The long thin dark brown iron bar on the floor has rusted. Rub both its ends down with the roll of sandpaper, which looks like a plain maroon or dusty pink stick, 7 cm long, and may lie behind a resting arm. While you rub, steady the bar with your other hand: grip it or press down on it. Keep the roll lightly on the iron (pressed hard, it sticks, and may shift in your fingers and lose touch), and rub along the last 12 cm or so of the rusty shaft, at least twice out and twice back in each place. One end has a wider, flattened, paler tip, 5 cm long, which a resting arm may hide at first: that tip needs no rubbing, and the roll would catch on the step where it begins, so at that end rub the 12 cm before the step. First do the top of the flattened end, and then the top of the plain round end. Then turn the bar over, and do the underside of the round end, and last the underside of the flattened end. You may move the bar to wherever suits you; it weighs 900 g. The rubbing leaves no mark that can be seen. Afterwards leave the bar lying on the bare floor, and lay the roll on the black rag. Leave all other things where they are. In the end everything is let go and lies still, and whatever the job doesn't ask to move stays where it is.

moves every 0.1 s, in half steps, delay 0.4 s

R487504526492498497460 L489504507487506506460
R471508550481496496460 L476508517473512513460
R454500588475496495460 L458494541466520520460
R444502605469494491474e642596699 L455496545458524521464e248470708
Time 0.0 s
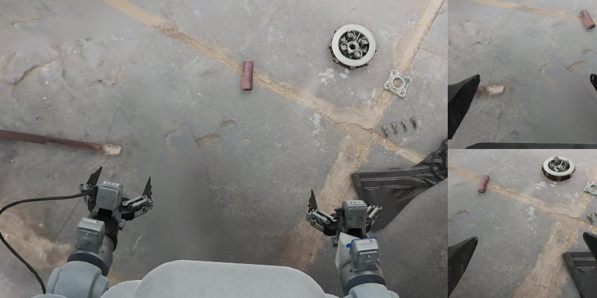C578 R561807297492560579600502509102e577729156 L453806305513561578598503481102e423729164

R437496620471492491486e751548809 L448492554456526523475e174372819
R444518611460486482494e736502876 L439514533441534533487e208296890
R448534613457488479500e659478882 L400530528434540542500e292252898
R466542621457490475500e586462861 L336534529433540552500e374214875
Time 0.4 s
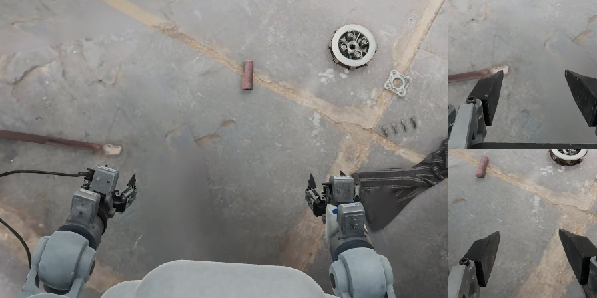C578 R555810307492573568600501510057e580740170 L448809308514577562595506471055e411732177

R500532591471494473500e550452760 L307530516445522551500e426248768
R503530596488500481500e502468675 L239536524452526554500e451244707
R479536601501504494500 L187542540456534555500e470258658
R451558584511506507500 L153550550465546546500e478292603
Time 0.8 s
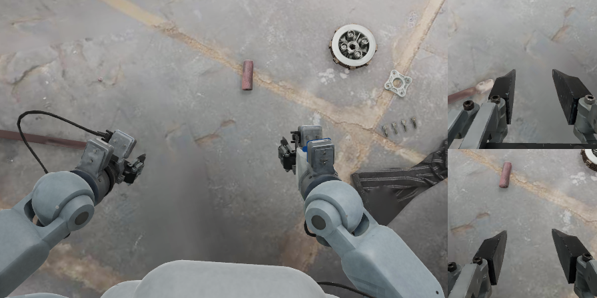C578 R538811325488583555599506514047e606747214 L459808315526587542586500448037e375720221

R455562584521510510500 L135554562474560537500e485330566
R460574573527514511500e452522524 L131556566481572528500e495376547
R456576573534516514500e441528515 L154556558484580520500e507430545
R460582569534516514500 L195556541487582514500e521476556
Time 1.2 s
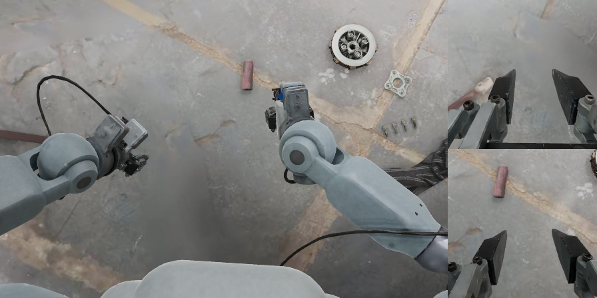C578 R534818344494587550599499513047e605745248 L456814316524594524571500429037e370703251

R461586565534518514500 L248554531489578509500e534514573
R475580547525514509500 L304552532494568505500
R489576527515508506500 L351550535498556500500
R504558514508506501500 L409560516498532502500
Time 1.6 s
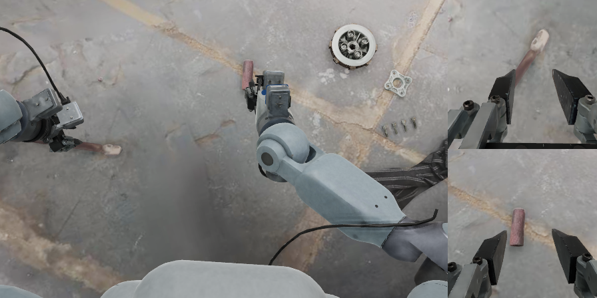C578 R523829362491571570600508504047e594750253 L415823326524597509536500407037e371688262

R508546501 L448568506499512506500
R504524498 L487560493
R504510498 L500548496
L498524498
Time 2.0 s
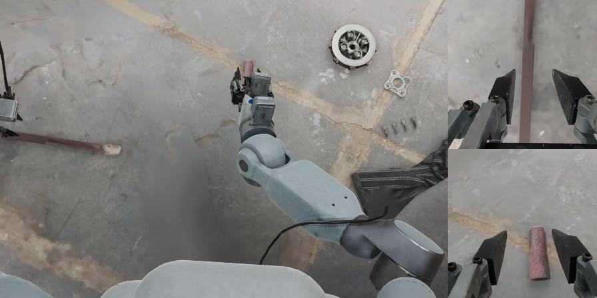C578 R517843372492557582599517498047e578756254 L383833333526596494488497401037e380696276

L498508500e499512494
L498498504e495506493
hold
L496500498
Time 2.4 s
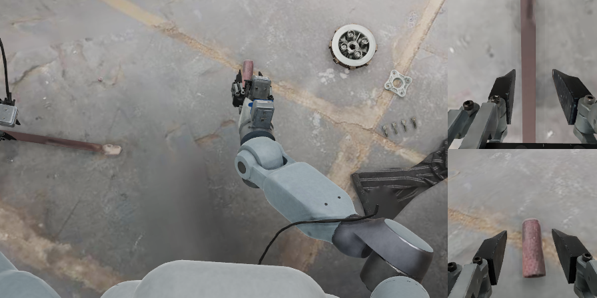C578 R518847372493557582599516497047e575757255 L380844332524597492484496401037e386705281

L498502496
L498502496
hold
hold
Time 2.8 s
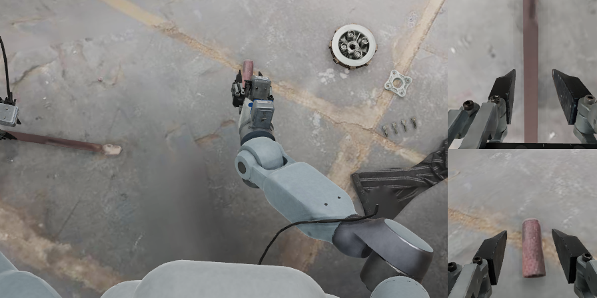C578 R518847372493557582599516497047e575757255 L380844333524597493484496401037e386707281

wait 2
R499516508 L506522499
R500528516500502500500 L510540499
R504528520 L514546498
R508520517498504500500 L506530501
R509516511 L500522502
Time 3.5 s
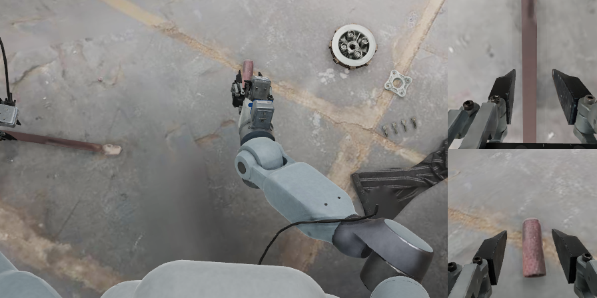C578 R517848372493557582599516497047e574757255 L380845332523597492484496401037e387708281

R507514507 L504522504
R505514506 L508522501
R507510505 L506518501
R507508505e496494517 L502514504
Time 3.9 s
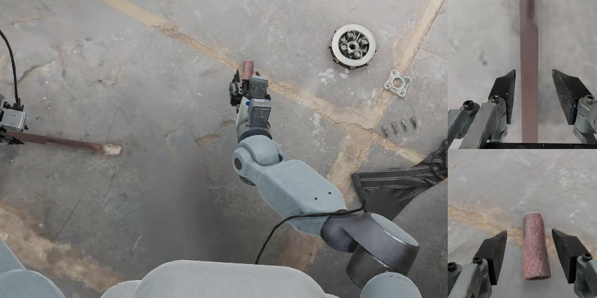C578 R516853374494557582599516496047e568757257 L382852332523597492484496401037e392714282

R505508506e494492519 L504514502
R503506506 L504514500
R502506504 L504512502
R502504504 L504506502
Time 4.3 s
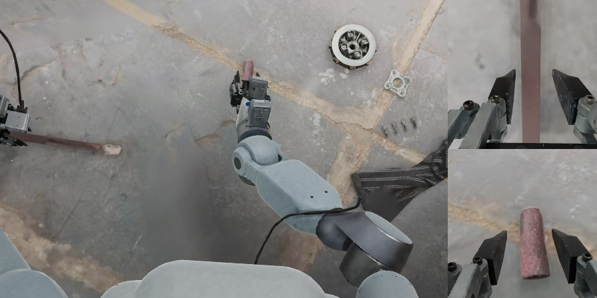C578 R517856374494558582599516496047e566757258 L383856331524597492484496401037e395719283

R502500504
R501496506
R501496506
R500496504
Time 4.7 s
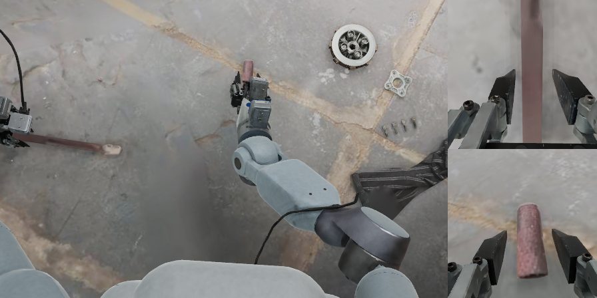C578 R517857374494557582599516496047e565757260 L383859331524597492484496401037e398722283

hold
hold
hold
hold
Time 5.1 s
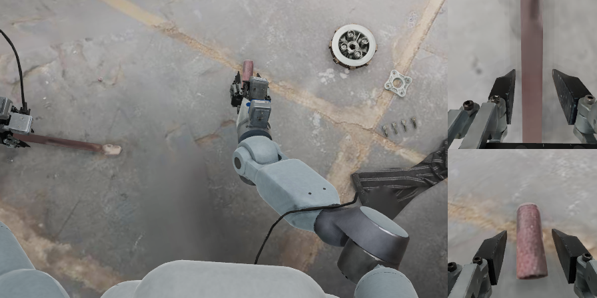C578 R517857375494557582599516496047e565756260 L383859331524597492484496401037e398722283

hold
R502500504
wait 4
R498500500500500500460 L500500500500498500463
R500500500500500500460 L500500500500498500463
R500500500500500500465 L500500502500500500476
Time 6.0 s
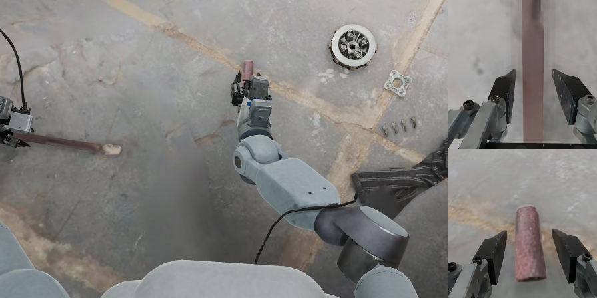C578 R517857375494557582599516495047e565756260 L383859331524597492484496401037e398722283

R502500500500500500475 L500500500500500500481
R502500500500500500475 L500500500500500500481
R502500500500500500475 L502500500500500500481
R502478496 L502476500
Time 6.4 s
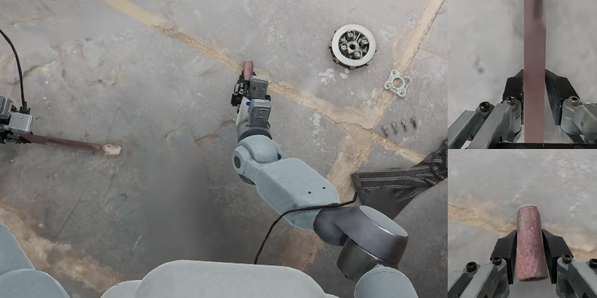C578 R517857375494557582599516496026e565756260 L383859332524597493485496401020e398722283

R501456490 L502450500
R503446477502492498490 L523430505500498498490
R504446465502482498490 L548428515500494496490
R521462453500474496490 L603456516499488492490
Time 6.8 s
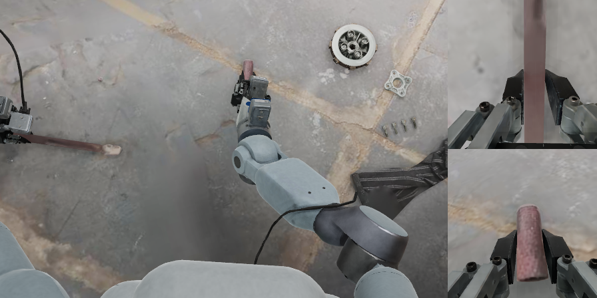C578 R518856375495558582599516495026e568756260 L383858331523597492486495401020e395718282

R526476449499466494490 L635482517497482492490
R528484444499462494490 L653496515495480493490
R532486444499464492490 L653498521495480494490e508514503
R532486446499464492490 L652496525497480494490e512522503
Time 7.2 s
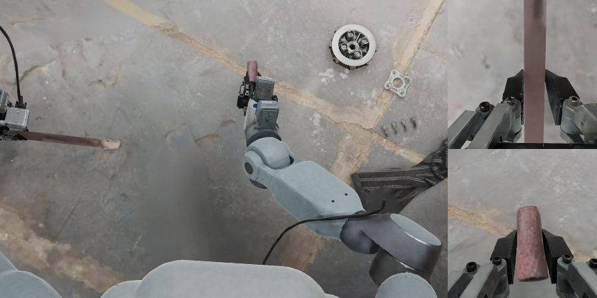C578 R521846370487557581599513506026e583754256 L388847332522597493493494400020e386707281

R530484448499462494490 L653496521497478492490
R535482452499464492490 L653498515495478493490
R536484450499464492490 L649500515495478493490
R533484450499464494490 L649498517495478493490
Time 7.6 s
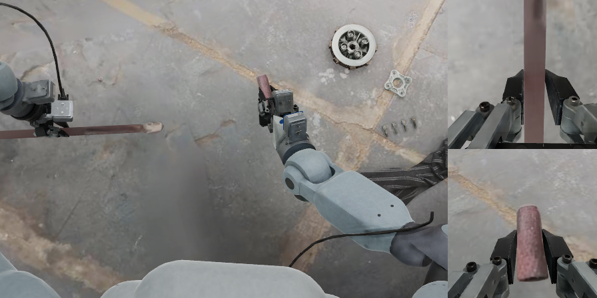C578 R527844360472559576595509529026e600747252 L412847334524597493507491401020e387706282

R537486453499466492490e546460483 L647498517495478494490
R525490469501474494490e531472486 L649496517495478494490e544548513
R514492480500480496490 L651496515495478494490e550552510
R500500496500486498490 L651496517495476493490
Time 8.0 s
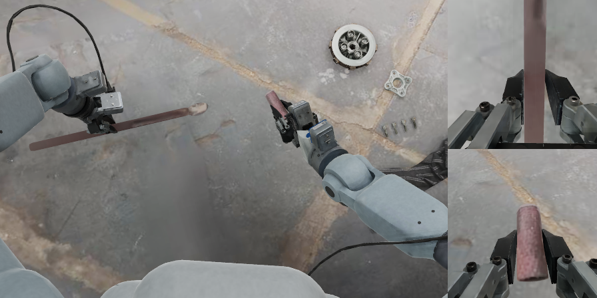C578 R534841350455561565585505553026e614737249 L440848336527596494525487404020e392711285

R498504514502494498490 L651496517495476493490
R484510520 L647496519495476493490
R476510521 L643498518495476494490
R478510523 L643498518495476494490
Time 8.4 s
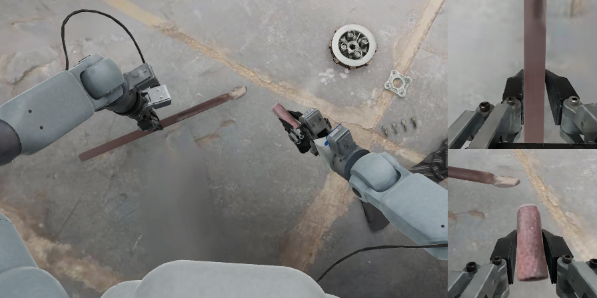C578 R538839344446563556574503568026e619732248 L467849339529596495541483410020e402720288

R481510524 L643496518495476493490e591508536
R481512524 L602508512498482496490
R481510524 L560518513502490500490
R482512522 L512530503500492500490
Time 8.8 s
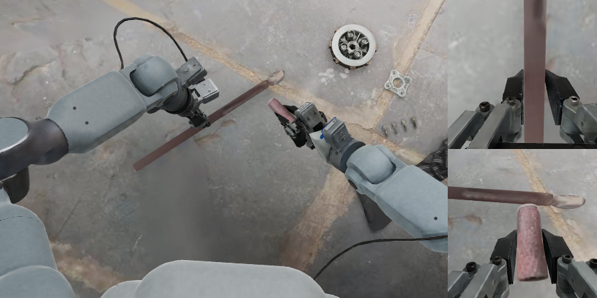C578 R535841347445563555572502569026e617734251 L495850341532595497556479420020e416729291

R482512522 L497532490e509496507
R488520517 L493522491e501486512
R491524513 L489512495
R498526504 L494506501
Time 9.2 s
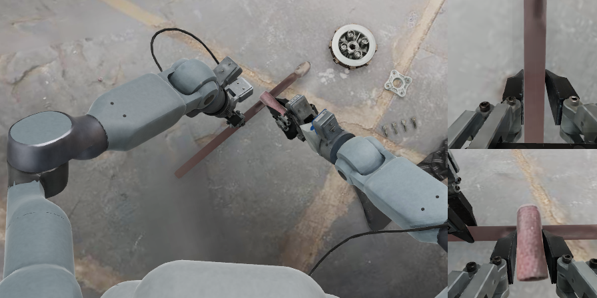C578 R530842352445563555572502569026e612736255 L512854342533594499564477427020e429731295

R502524502 L492508499
R504520500 L492506499e501486512
R502518496e489512493 L492506499e504482516
R499512494e493510491 L492506499
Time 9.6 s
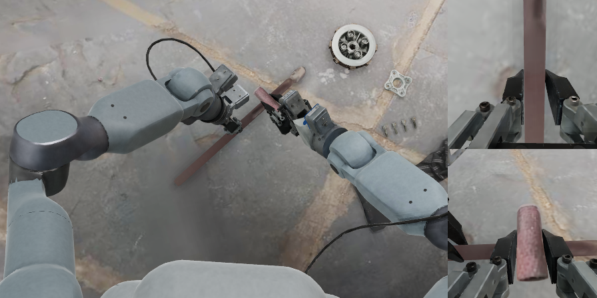C578 R527846355445563555572502569026e608739258 L511858340534594498565475428020e430731295

R500506498 L492506499
L494506499
L494506499
L494506499
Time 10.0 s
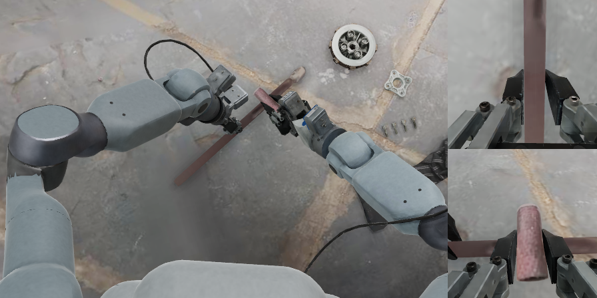C578 R528849356446563555572502569026e605741258 L511858340535594499565475428020e430729297

L494506499
L494506499
L494506499
R504508498 L494506499
R510518497 L494506499
R512522497 L494506499
R514518502 L494506499
R515510508 L494506499
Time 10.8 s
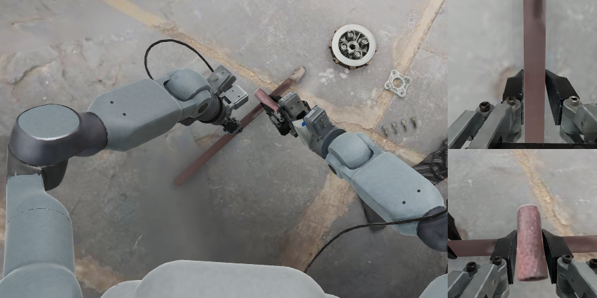C578 R528850356446563555572502569026e605741257 L511858340535594499565475428020e430729297

R522506514 L494506499
R526500517 L494506499
R531498523 L494506499
R535498524 L494506499
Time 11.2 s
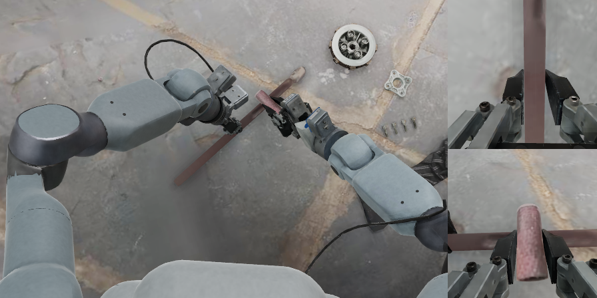C578 R529852355444562555572502570026e604742258 L511858340535594499565475428020e430729297

R535498522 L494506499
R528502519 L494506499
R526502519 L494506499
R526502519 L494506499
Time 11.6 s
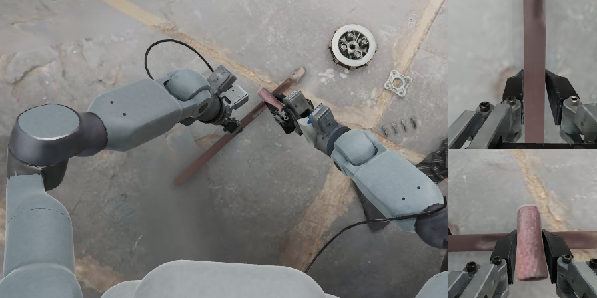C578 R531852357444563555571503570026e603742259 L511858340535594499565475428020e430729297

R531500523 L494506499
R531504521 L494506499
R526504519 L494506499
R526504519 L494506499
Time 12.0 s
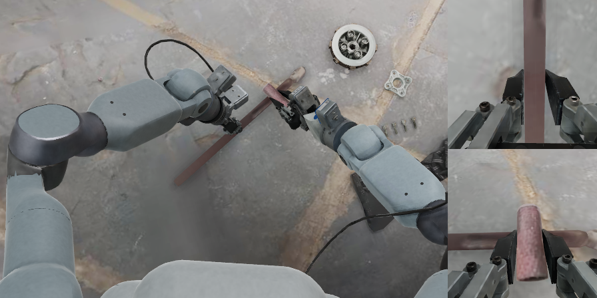C578 R533852360444563554571503570026e603741260 L511858340535594499565475428020e430729297

R533500522 L494506499
R537500522 L494506499
R535500520 L494506499
R528502519 L494506499
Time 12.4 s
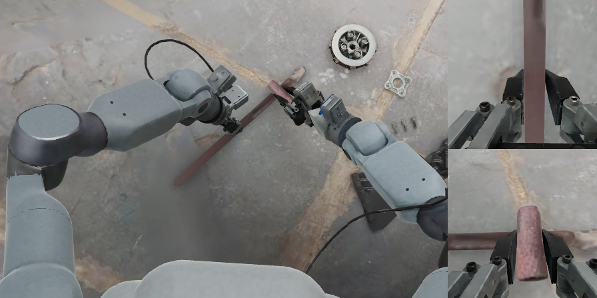C578 R536852362444562554571503570026e602741261 L511858340535594499565475428020e430729297

R526506519 L494506499
R529506521 L494506499
R535504522 L494506499
R539500524500506496490 L494506499
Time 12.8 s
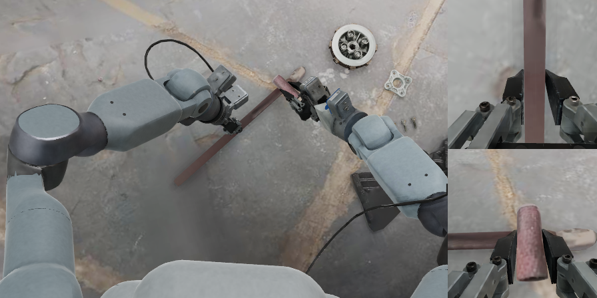C578 R540852365444563554571503570026e601741263 L511858340535594499565475428020e430729297

R539500522500506496490 L494506499
R521506510 L494506499
R504506498 L494506499
R493506493 L494506499
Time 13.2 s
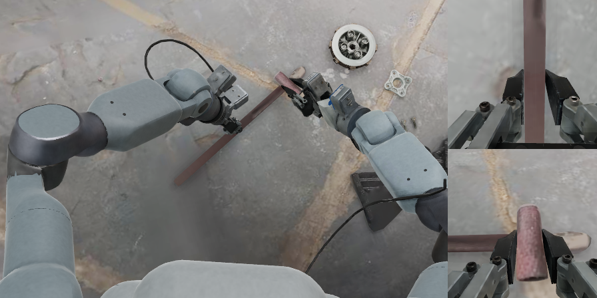C578 R541852368444562554571503570026e600741264 L511858340535594499565475428020e430729297

R493504491 L494506499
R488504487 L494506499
R484504482 L494506499
R481504478 L494506499
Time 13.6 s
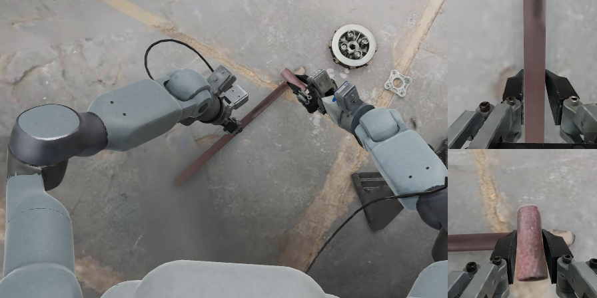C578 R544852370446563556573502569026e600741265 L511858340535594499565475428020e430729297

R483508478 L494506499
R483510478 L494506499
R483510476 L494506499
R479510472e500510482 L494506499
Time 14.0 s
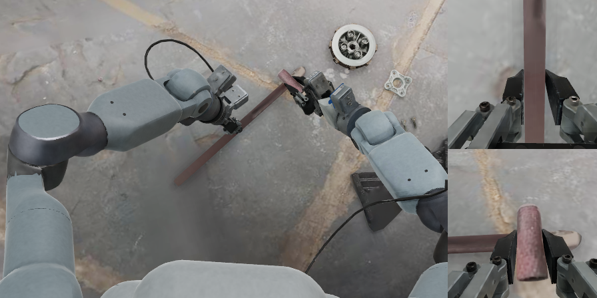C578 R542852368446563556573502568026e601741264 L511858340535594499565475428020e430729297

R478510470e500510482 L494506499
R476510470 L494506499
R478514470 L494506499
R478512470 L494506499
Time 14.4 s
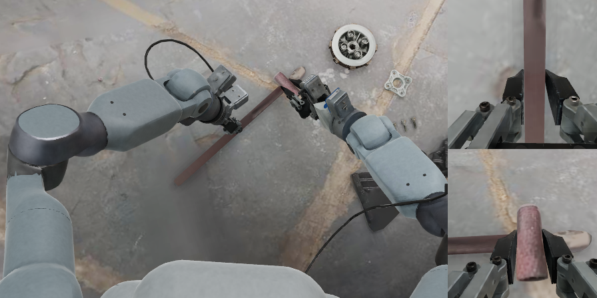C578 R540852366447563557573501568026e601741262 L511858340535594499565475428020e430729297

R476512467 L494506499
R474512465 L494506499
R476512467 L494506499
R478512468 L494506499
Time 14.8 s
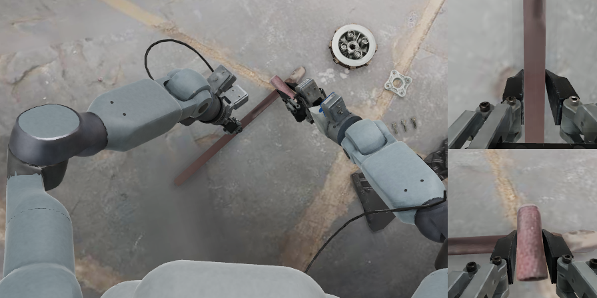C578 R537852364447562557574501568026e602742260 L511858340535594499565475428020e430729297

R478510468 L494506499
R478510466 L494506499
R478510468 L494506499
R478504470 L494506499
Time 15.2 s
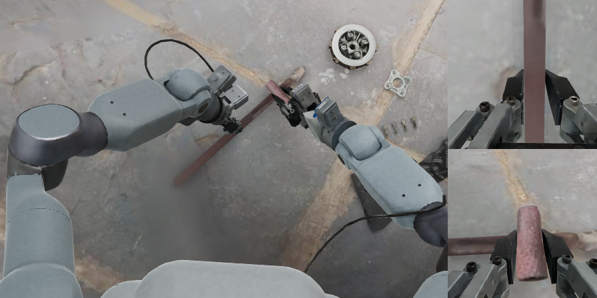C578 R534852362447562557574501568026e602743258 L511858340535594499565475428020e430729297

R480508470 L494506499
R481508472 L494506499
R483512476 L494506499
R481510472 L494506499
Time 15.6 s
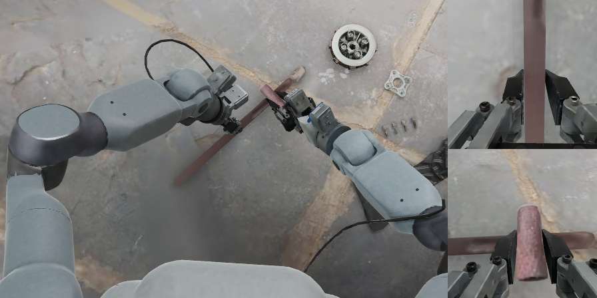C578 R531852358447563557573501568026e603743257 L511858340535594499565475428020e430729297

R478508470 L494506499
R476510467 L494506499
R480508470 L494506499
R480508470 L494506499
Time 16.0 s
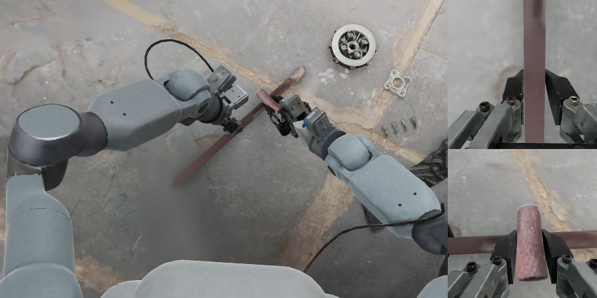C578 R528852356447563557574501568026e603744256 L511858340535594499565475428020e430729297

R480510470 L494506499
R481510472 L494506499
R481510472 L494506499
R492510479 L494506499
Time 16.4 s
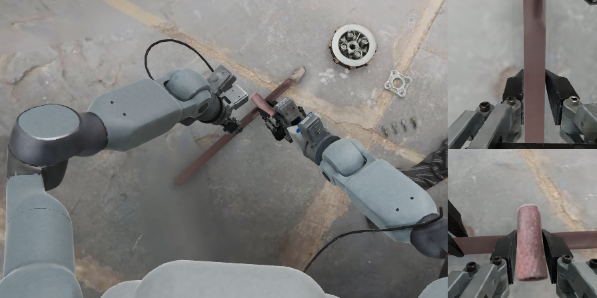C578 R525852353446563557573501568026e603744255 L511858340535594499565475428020e430729297

R503508488e499504490 L494506499
R509508495e499504492 L494506499
R512508499 L494506499
R517508504 L494506499
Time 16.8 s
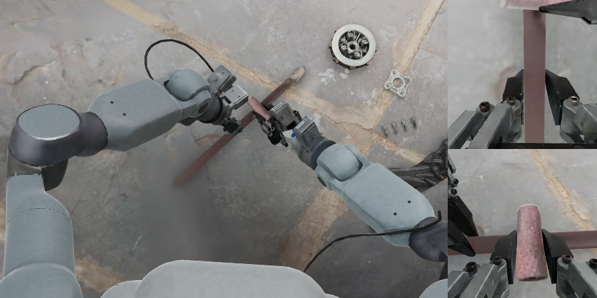C578 R523852351447562557574501568026e603745253 L511858340535594499565475428020e430729297

R523508509 L494506499
R528508515 L494506499
R532506518 L494506499
R539504524 L494506499
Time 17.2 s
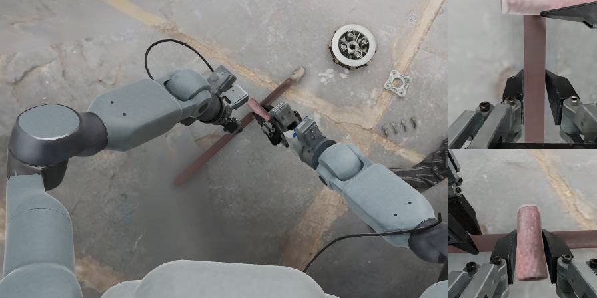C578 R523852350445562555572502569026e603745253 L511858340535594499565475428020e430729297

R543502527500504496490 L494506499
R543504525500504496490 L494506499
R539506522 L494506499
R535504520 L494506499
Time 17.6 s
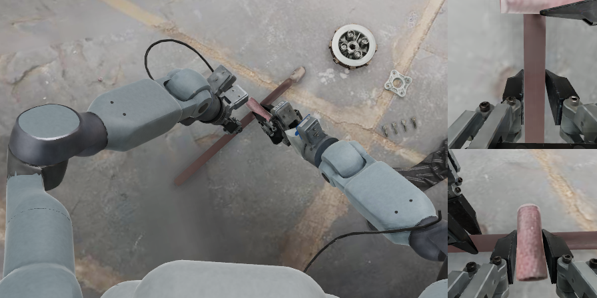C578 R523852351443562554571504570026e603745254 L511858340535594499565475428020e430729297

R535504520 L494506499
R537502522502504496490 L494506499
R533500520 L494506499
R533500520 L494506499
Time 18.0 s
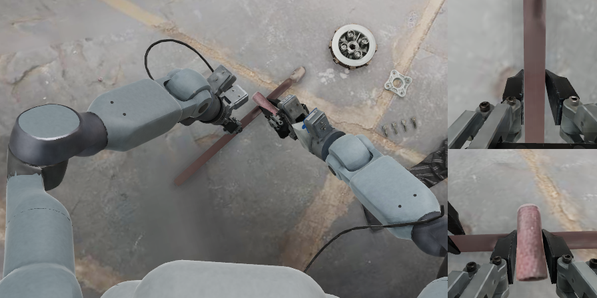C578 R527852354444562554571504570026e603744255 L511858340535594499565475428020e430729297

R533500520 L494506499
R530500519 L494506499
R529500521 L494506499
R527502521 L494506499
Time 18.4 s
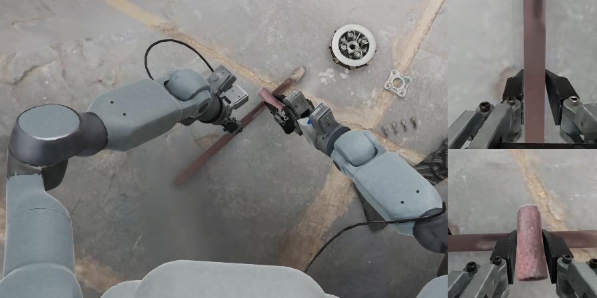C578 R531852357444563555572503570026e603744256 L511858340535594499565475428020e430729297

R527500521 L494506499
R529504521 L494506499
R528506519 L494506499
R528506519 L494506499
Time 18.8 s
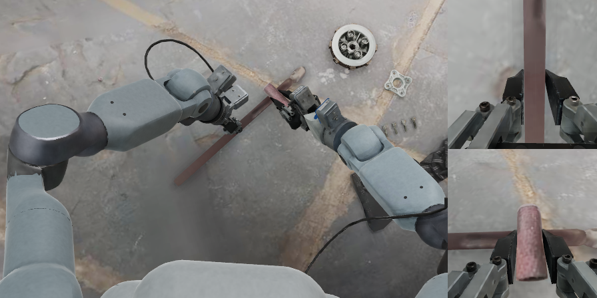C578 R534852360445563554572503570026e603743258 L511858340535594499565475428020e430729297

R533502522 L494506499
R537500526500504496490 L494506499
R537500522 L494506499
R530504519 L494506499
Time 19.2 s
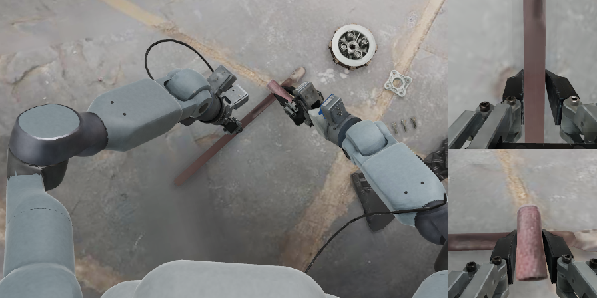C578 R536852362444562554571503570026e602743259 L511858340535594499565475428020e430729297

R526504517 L494506499
R529502521 L494506499
R533500522 L494506499
R535498522 L494506499
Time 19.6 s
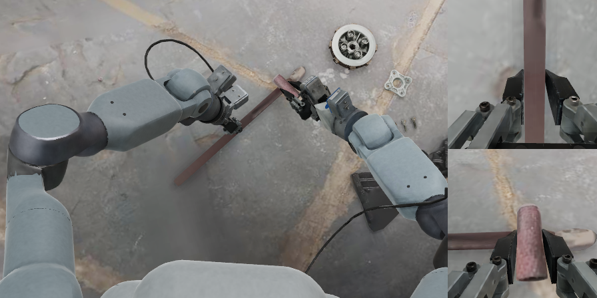C578 R540852365444563554571503570026e601742261 L511858340535594499565475428020e430729297

R528498519 L494506499
R511502509 L494506499
R498508498 L494506499
R489508493 L494506499
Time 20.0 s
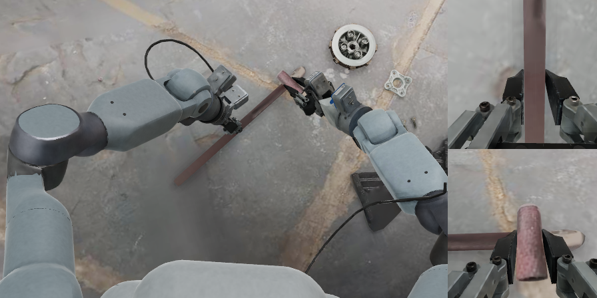C578 R543852368444563554571503570026e600742263 L511858340535594499565475428020e430729297

R489508491 L494506499
R484504486e500508484 L494506499
R480502480e504508481 L494506499
R475502475 L494506499
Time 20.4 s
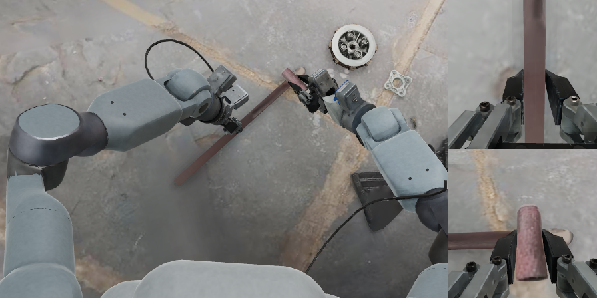C578 R544852370445563555572502569026e599742263 L511858340535594499565475428020e430729297

R479506478 L494506499
R484510480 L494506499
R483508478 L494506499
R479508474 L494506499
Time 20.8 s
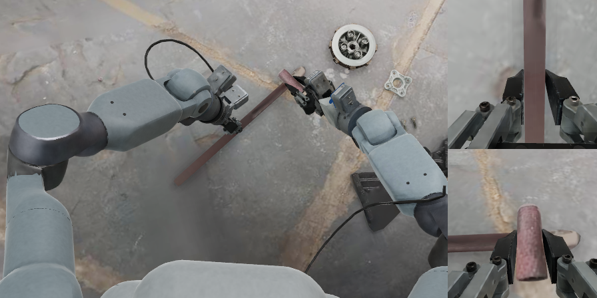C578 R542852368446563556573502569026e600743261 L511858340535594499565475428020e430729297

R477506472 L494506499
R479506474 L494506499
R481504474 L494506499
R483506476 L494506499
